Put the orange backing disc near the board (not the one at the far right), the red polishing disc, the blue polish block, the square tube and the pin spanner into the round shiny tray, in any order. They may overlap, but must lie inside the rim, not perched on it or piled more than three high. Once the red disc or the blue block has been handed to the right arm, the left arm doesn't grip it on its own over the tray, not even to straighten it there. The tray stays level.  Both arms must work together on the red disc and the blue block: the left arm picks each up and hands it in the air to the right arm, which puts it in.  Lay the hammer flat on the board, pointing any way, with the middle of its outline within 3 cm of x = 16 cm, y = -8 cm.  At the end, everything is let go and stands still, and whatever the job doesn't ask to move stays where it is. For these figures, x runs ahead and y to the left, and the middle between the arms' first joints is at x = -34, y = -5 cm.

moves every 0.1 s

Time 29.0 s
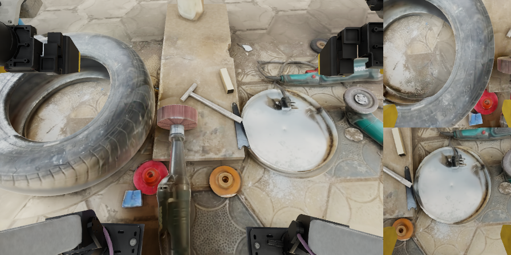C561 R571572317502590544600499497094 L433571322503590544600498498095

R495507512502500500494 L505509494499499501500
R491514523504500499494 L510518489498498502500
R479530537504499500485 L521533476496497502490
R472538547505498500488 L527539467497496503490
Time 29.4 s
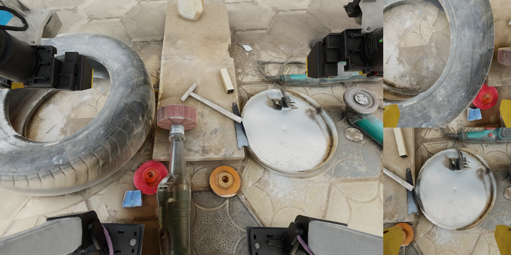C561 R566579323501590544600498500081 L439581317502592538600499496088

R466547554505498501481 L531547461497494503487
R464549558505498501487 L531550460497492502492
R464549559506498501481 L531553462496490502488
R463549559506497501487 L531554463496488501492
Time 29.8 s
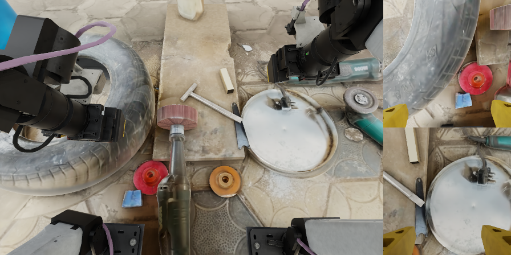C561 R554599337497591542600499508056 L452600302500595530600502493073

R462550558506497501481 L531556463496489501489
R461550558505497501488 L530557463496490500492
R461551556504497501494 L520559463496494497500
R461551555504496501500 L512561464496497495500
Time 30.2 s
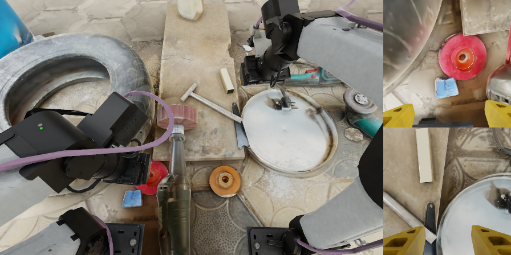C561 R541619352495592539599500514042 L461621287499598522600503491063

R463545552504496501500 L501554471497497494500
R465537552505497501500 L500547477498499494500
R472524542505498501500 L499536486499499495500
R479517531504499501500 L498530491500499497500
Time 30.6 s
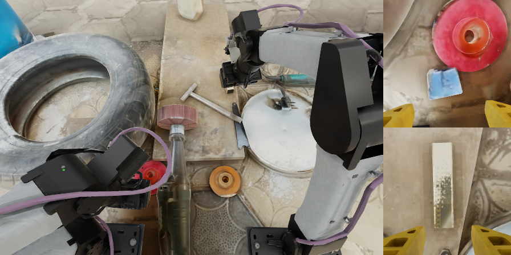C561 R532635364493592539598500519042 L459637279501598518600500492063

R488506519504500500500 L496526493500499498500
R493499512503501500500 L494524493499499499500
R496496508 L495516494
R496496507 L498507497
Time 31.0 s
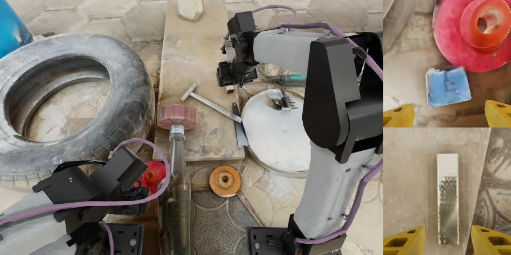C561 R530636367493591540598499520042 L458644277502598518600500492063

R496498506
R496498505
R497499504 L498500497
R498500502 L498500497
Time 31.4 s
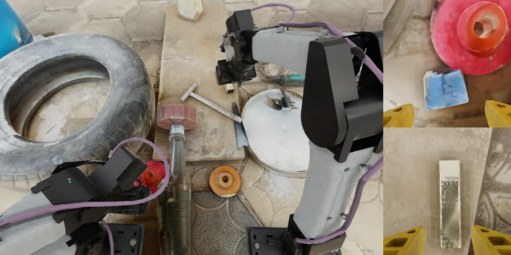C561 R529635368493591541598499519042 L458644278503598519600498492063

L498501497
L498501497
L498501498
L499500498
L499500499
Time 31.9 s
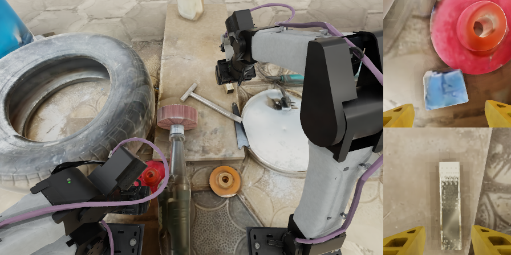C561 R529635368493591541598499519042 L458644278503598519600498492063

L499500499
hold
hold
R500508505 L500507502
R500515511501500501500 L501515503502500499500
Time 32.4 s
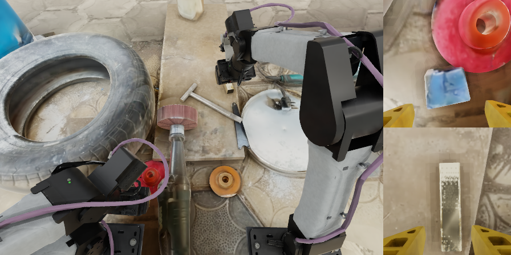C561 R529636369493591541598499519042 L457646277502598518600499492063

R500521513 L501520503
R501521512 L503519505503500498500
R501517512 L503516506502500498500
R501514512502500501500 L502516504501500499500
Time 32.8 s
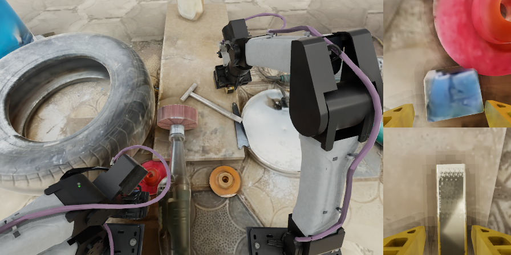C561 R528644371493591540598499519042 L456652276501599516600500493063

R500507510 L502510504
R501503507 L504505505
R502501504 L505500507503500498500
R503501502 L504500506503500498500
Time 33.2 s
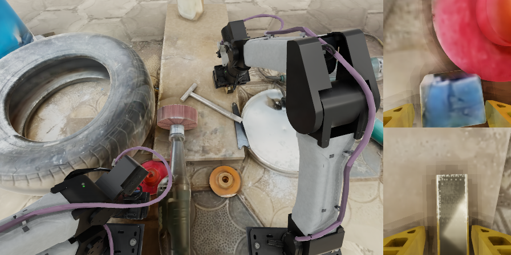C561 R528645373493591541598499519042 L456654276501599516600500492063

R503501502 L503500503
R503501502 L502500503
R502501501500500500495 L502500502501500500495
R501501500500500500495 L501500502501500500495
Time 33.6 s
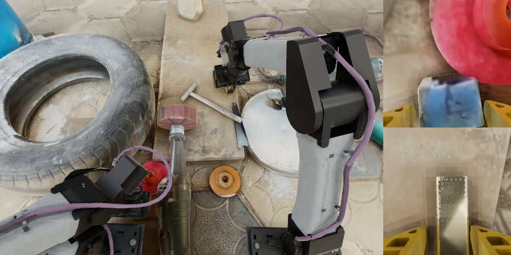C561 R528645373493591542598499519038 L457654277502598517600499492060

R502501500500500500490 L501500501500500500490
R501501500500500500490 L500499501500499500490
R502501499499500500490 L500500500500500500490
R501501499499500500490 L500500500500500500490
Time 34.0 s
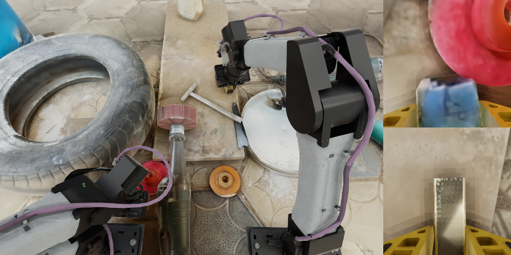C561 R528645374493590542598499518024 L457654277502598517600499492052

R501501499499500500490 L499500500500500500495
R500501499499499500490 L499500500500500500495
R500501499499499500495 L500500500500500500495
R500501499499500500495 L500500500500500500505
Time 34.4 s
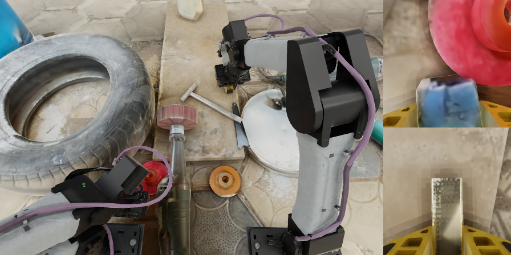C561 R529645374493590542598499518022 L457654277502598517600499492051

R501494496498500499495 L501499498500509501500
R501487493497500499505 L503499495499519501500
R501474493 L505498493499531501500
R501475495 L504499493498526500500
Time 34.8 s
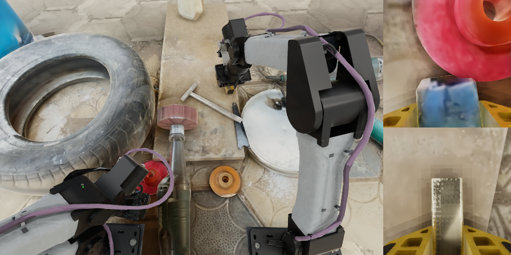C561 R529644372494592539598499518022 L458654277504598518597500477051

R500477498 L503500494498518500500
R500480499 L501501494498510501500
R499480501503500500500 L500501495498505501500
R499479503504500501500 L500501496498503500500
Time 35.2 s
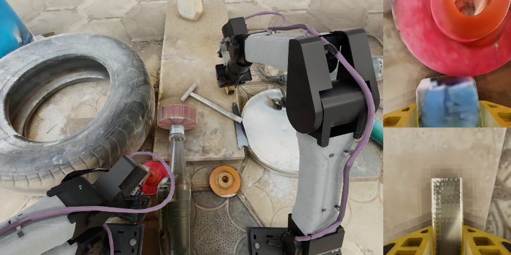C561 R529644371494593536598499518022 L458654276506598517595500468051

R499479503504500501500 L500501496
R498480504504500501500 L500501497
R499483504504500501500 L500501498
R499491503
